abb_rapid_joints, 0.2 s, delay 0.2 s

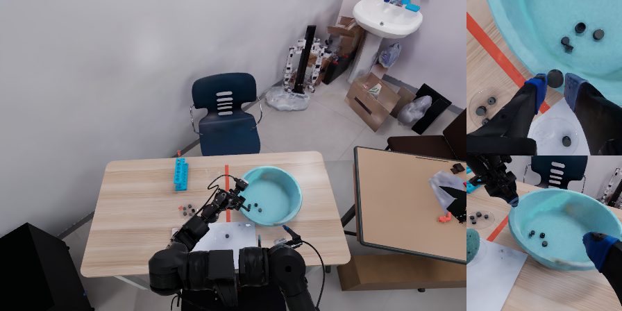R joints -64 20 11 118 5 9 28, 171 -172 225, 95 27 -18, 30 -95 12, 94. L joints -37 -1 49 66 -27 3 62, 354 -57 123, 35 -32 -88, -66 -75 1, 15. Camera -147 -27 1238, 56 -1 -83, -5 -100 -2
T_ROB_R: MoveAbsJ [-64.5,20.1,10.7,118.1,5.0,9.0,28.1], vmax, fine, tool0;
T_ROB_R: g_MoveTo 94.2;
T_ROB_L: MoveAbsJ [-36.9,-0.9,49.3,65.5,-27.3,2.8,62.4], vmax, fine, tool0;
T_ROB_L: g_MoveTo 15.0;

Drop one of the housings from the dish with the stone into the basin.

T_ROB_L: MoveAbsJ [-40.2,9.0,54.9,42.7,-27.1,-1.3,44.0], vmax, fine, tool0;
T_ROB_L: g_MoveTo 0.8;
